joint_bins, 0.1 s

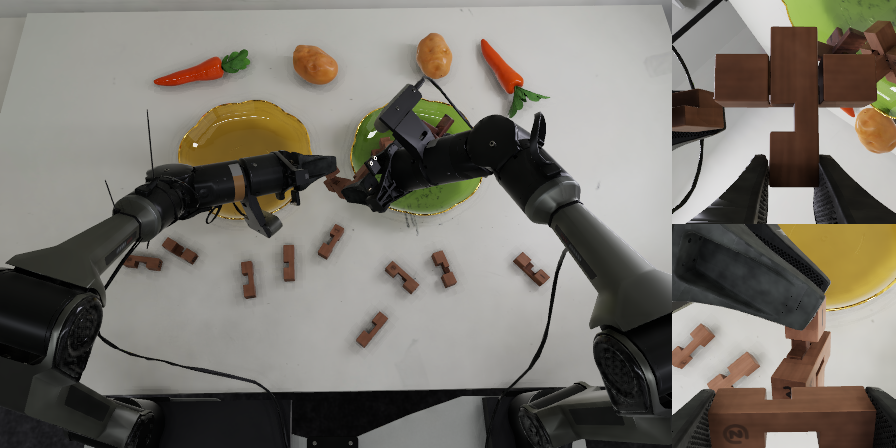R joints 20 93 -69 46 51 -54, 324 -44 203, 19 66 -73, 80 -53 -27, 61. L joints -17 102 -54 78 -49 79, 360 13 181, 35 -88 -34, 50 48 -73, 17. Camera 0 0 850, 37 -1 -93, -2 -100 0

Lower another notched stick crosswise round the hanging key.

128 128 128 128 128 128 127 128 128 128 128 128 128 5
